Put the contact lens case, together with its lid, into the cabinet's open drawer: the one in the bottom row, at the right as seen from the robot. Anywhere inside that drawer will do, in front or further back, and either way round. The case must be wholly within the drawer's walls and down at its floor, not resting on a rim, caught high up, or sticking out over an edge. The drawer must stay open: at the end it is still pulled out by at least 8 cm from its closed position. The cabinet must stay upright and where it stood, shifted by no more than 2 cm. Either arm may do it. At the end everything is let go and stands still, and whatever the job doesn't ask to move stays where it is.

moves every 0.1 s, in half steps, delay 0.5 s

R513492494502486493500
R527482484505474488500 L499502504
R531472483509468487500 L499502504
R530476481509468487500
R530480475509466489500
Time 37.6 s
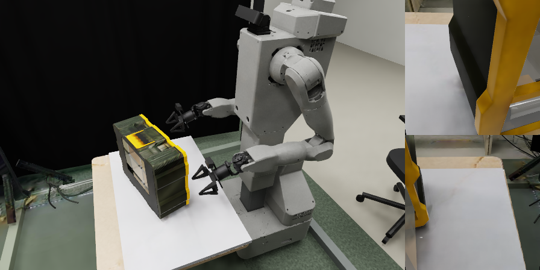C534 R450702571412532466464501593089e601695623 L491706459411535469466497594089e639695518

R530482473509466489500
R531484469511468489500
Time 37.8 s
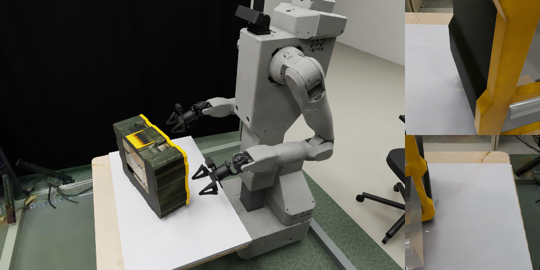C534 R451702569416536460458502591089e600695625 L491706459411535470466497594089e639695518

R530484465512468490500
R530486458512466492500e420486572
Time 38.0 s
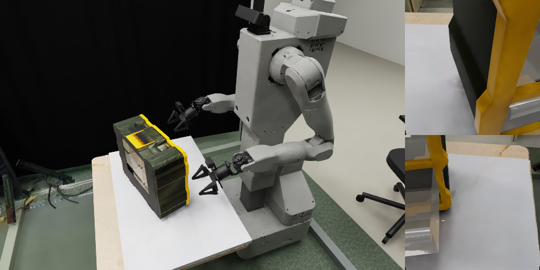C534 R455700568423542452448502585089e597694633 L491706459411535470466497594089e639695518

R527490463514466492500e412482572
R527492461515464494500
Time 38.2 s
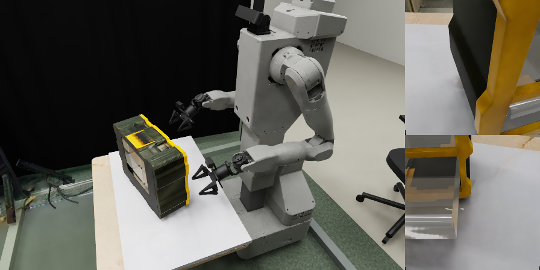C534 R459699566431547445438502579089e593693640 L491706459411535470466497594089e639695518

R526490459515466496500
R526498459515468496500
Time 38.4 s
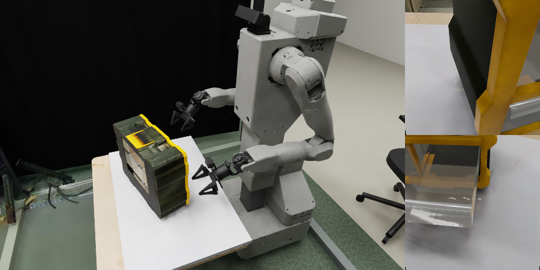C534 R463698562443554438428503569089e586692648 L491706459411535470466497594089e639695518

R526502458515466496500
R522504459516468498500e385472536
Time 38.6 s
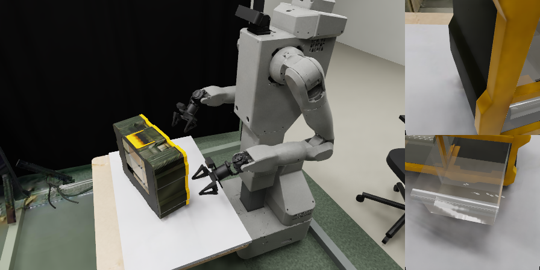C534 R466698559450558435422503563089e581691653 L491706459411535470466497594089e639695518

R516506460516468500500e356448550
R516508460516468500500
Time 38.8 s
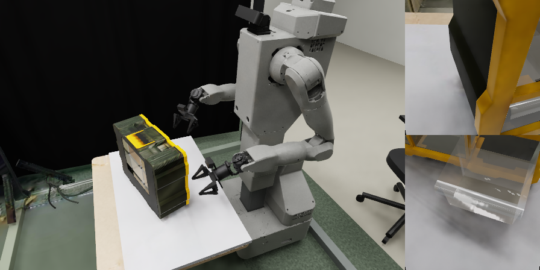C534 R469698555460562433415502552089e572689659 L491706459411535470466497594089e639695518

R514512461521466502500e325422536
R520520453523462502500e316420516
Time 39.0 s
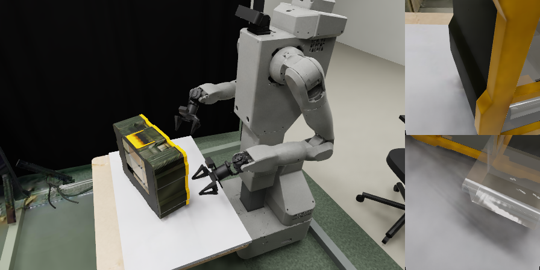C534 R474698550471566431409503541089e563688663 L491706459411535470466497594089e639695518

R528528444525454501500e304414497
R530538438530448502500e296414476
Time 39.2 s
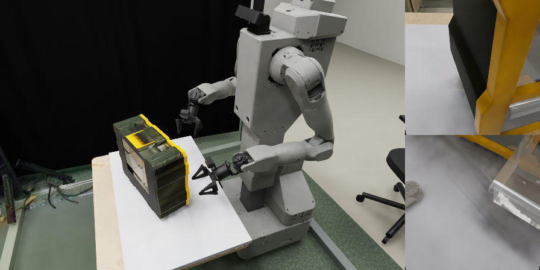C534 R478700544483571431404504528089e550684667 L491706459411535470466497594089e639695518

R533548433532444503500e286412454
R537562425537438506500e282414432
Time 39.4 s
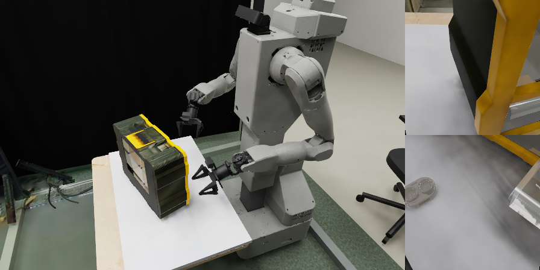C534 R479700542487573432403503523089e542681670 L491706459411535470466497594089e639695518

R540574420540432508500e282420411
R533568433538438508500e304422416
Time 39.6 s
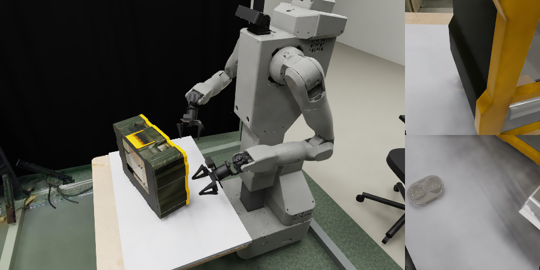C534 R481701539491574434401503516089e533678671 L491706459411535470466497594089e639695518

R530576436538438510500e310426408
R526578437537440513500e321428401
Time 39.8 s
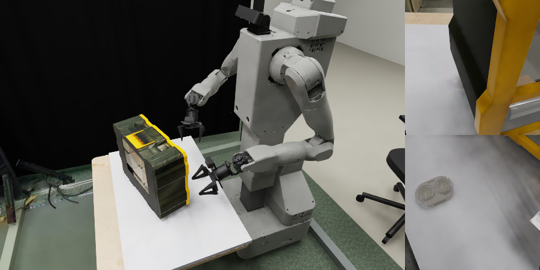C534 R483702535496576435400502509089e526675670 L491706459411535470466497594089e639695518

R523578440537442513500e332432397
R520574445533446514500e347436399
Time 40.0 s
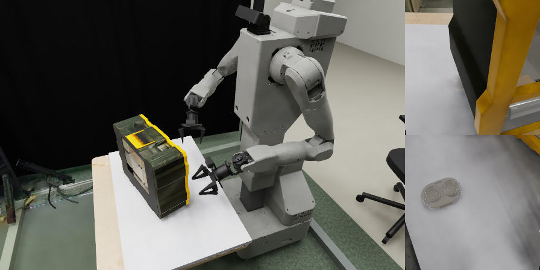C534 R485704532500578437400502503089e519674668 L491706459411535470466497594089e639695518

R512562455528454513500e365440411
R506558461524462512500e389448423
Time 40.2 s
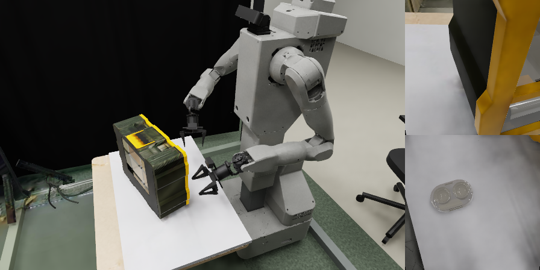C534 R487706529505580440400503495089e513672665 L491706459411535470466497594089e639695518

R500550469520470511500e409458436
R495542474515480508500e432468448
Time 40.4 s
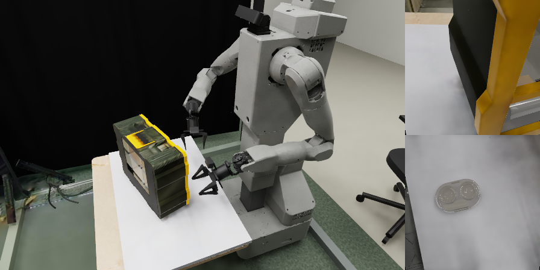C534 R489709526509582444401502488089e507670662 L491706459411535470466497594089e639695518

R492528477508488506500e454478461
R491514482502494506500
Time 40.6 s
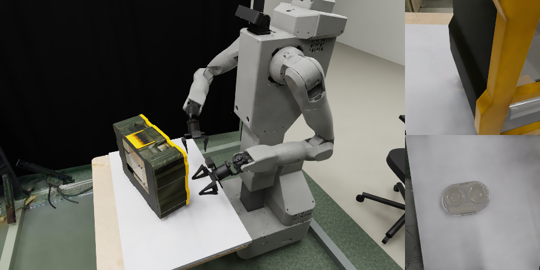C534 R491713523513585449402502479089e500668658 L491706459411535470466497594089e639695518

R492504486
R500506492
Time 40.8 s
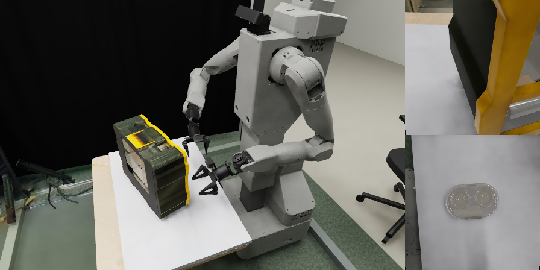C534 R492716521515587453404502474089e496666655 L491706459411535470466497594089e639695518

R503506497
R505502496
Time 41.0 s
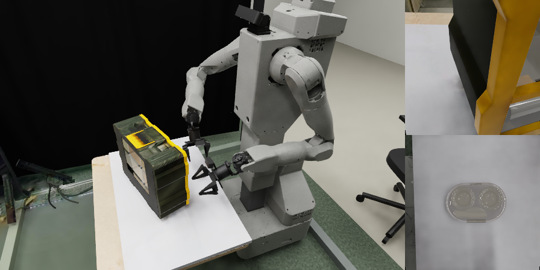C534 R493720520516589458405502468089e491664651 L491706459411535470466497594089e639695518

R503502497
R503502497
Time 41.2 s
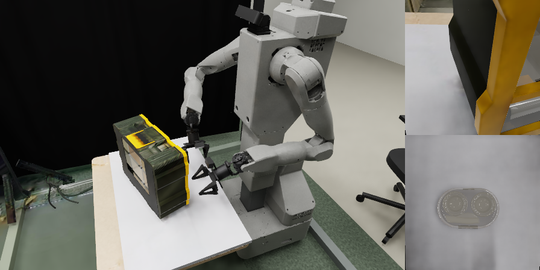C534 R491720518515589458406500467089e489663649 L491706459411535470466497594089e639695518

R503502497
R503500497
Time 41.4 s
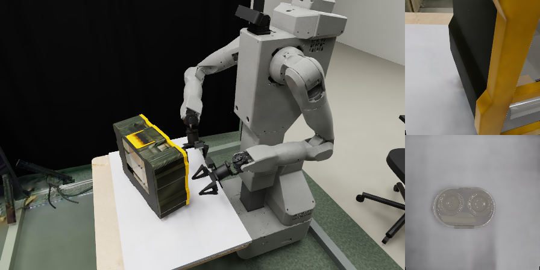C534 R491721518515590458406500467089e489663648 L491706459411535470466497594089e639695518

hold
hold
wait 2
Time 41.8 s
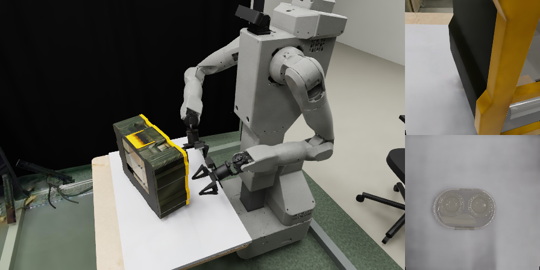C534 R491721517515590458406500467089e489663648 L491706459411535470466497594089e639695518

R509518489
R517536481
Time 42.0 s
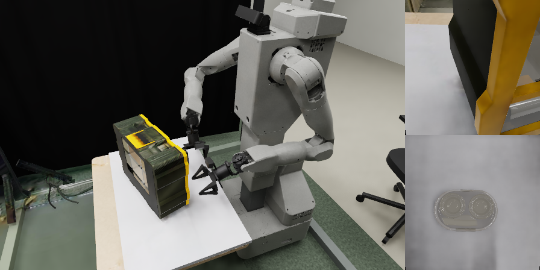C534 R491721517515590458406500466089e489664648 L491706459411535470466497594089e639695518

R522548475
R523546479
R512532484
R505524488e494502485
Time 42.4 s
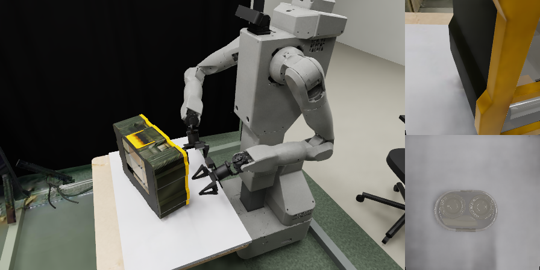C534 R491722517514590458406499467089e489664647 L491706459411535470466497594089e639695518

R503520489e490498486
R504520493
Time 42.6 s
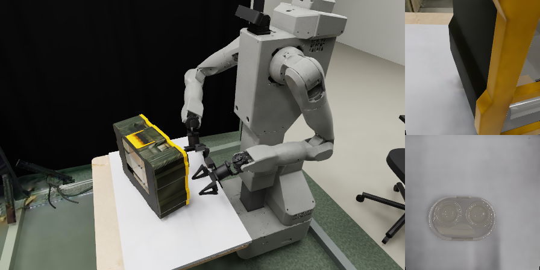C534 R493727514514590458406499466089e490667645 L491706459411535470466497594089e639695518

R494510487
R497508488
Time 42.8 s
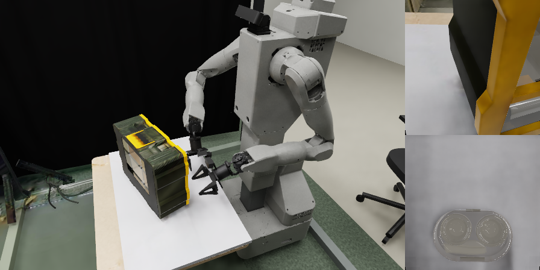C534 R495730513515590458406500466089e490668643 L491706459411535470466497594089e639695518

R498506494
R501508496
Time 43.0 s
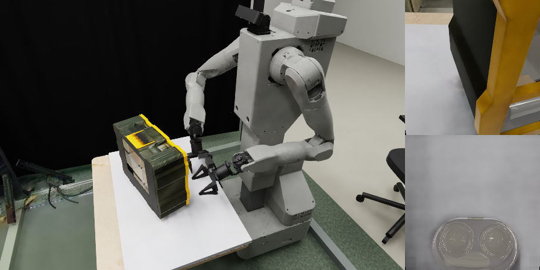C534 R496733512515590458406500466089e491669642 L491706459411535470466497594089e639695518

R500510494e490492493
R498512494e485490490
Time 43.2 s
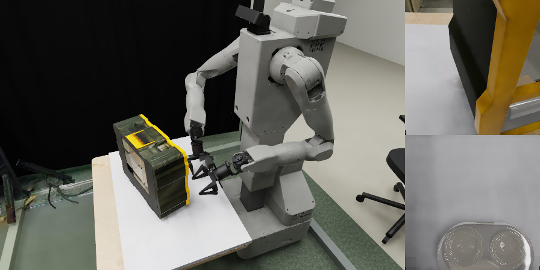C534 R497735512516590459406501466089e490669641 L491706459411535470466497594089e639695518

R499504496
R500500500
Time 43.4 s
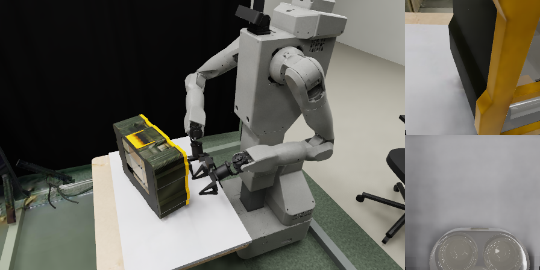C534 R496736510515590458406500466089e490670640 L491706459411535470466497594089e639695518

R500500500
hold
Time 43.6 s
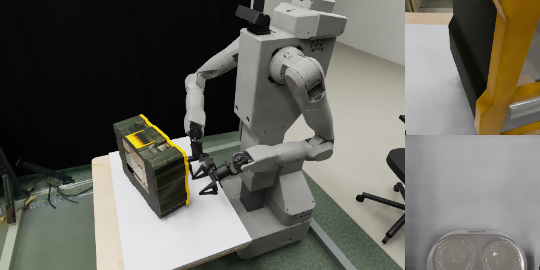C534 R496737510514590458406500467089e490669640 L491706459411535470466497594089e639695518

hold
hold
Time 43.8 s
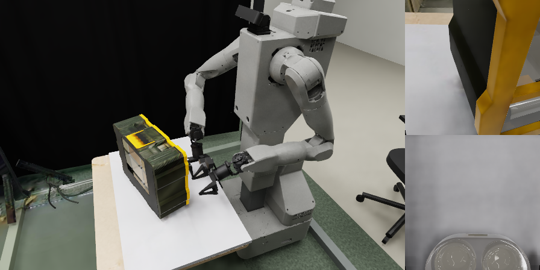C534 R496737510514590458406500467089e489669639 L491706459411535470466497594089e639695518

R501496502500500500495
R500494500500500500495
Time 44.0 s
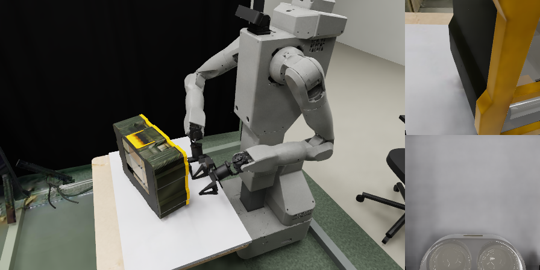C534 R496737509514590458406499467089e489669639 L491706459411535470466497594089e639695518

R500496500500500500492
R500498500500500500492
R501498502500500500492
R501498502500500500492
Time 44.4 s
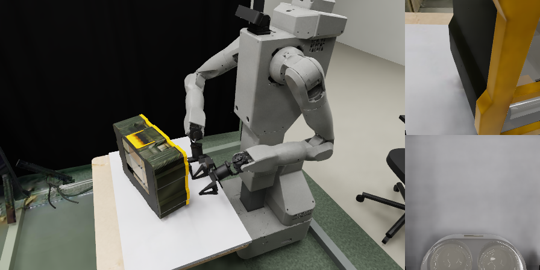C534 R496737509514590458406499467088e489669639 L491706459411535470466497594089e639695518

R501498502500500500492
R499500502500500500492
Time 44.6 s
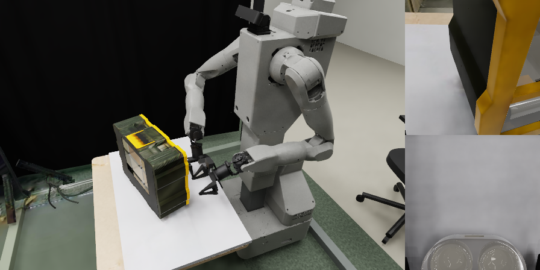C534 R496737509514590458406499467083e489669639 L491706459411535470466497594089e639695518

R499502502500500500492
R498500501500500500492
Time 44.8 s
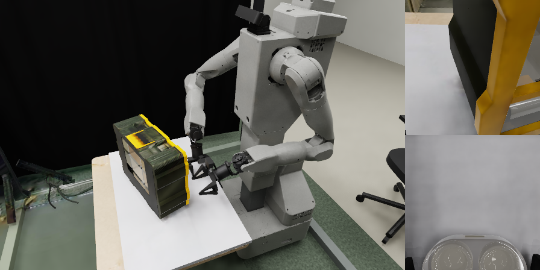C534 R496737509514590458406499467076e489669639 L491706459411535470466497594089e639695518

R500500500500500500492
R500500500500500500495
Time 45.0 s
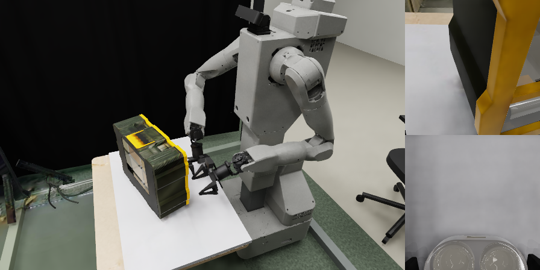C534 R496737509514589458406499466068e489669639 L491706459411535470466497594089e639695518

R500500500500500500495
R500476500500500500506
